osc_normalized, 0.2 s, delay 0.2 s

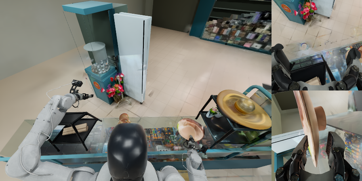R 336 -561 47, 86 -34 -37, -34 14 -93, 41. L 563 355 432, 80 -19 -57, -24 -97 -1, 120. Camera -67 -43 1105, 70 -1 -71, -2 -100 0

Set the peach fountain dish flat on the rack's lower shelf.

[0.000, 0.000, 0.000, 0.000, 0.000, 0.000, 0.34, 0.000, 0.000, 0.000, 0.000, 0.000, 0.000, -1.00]
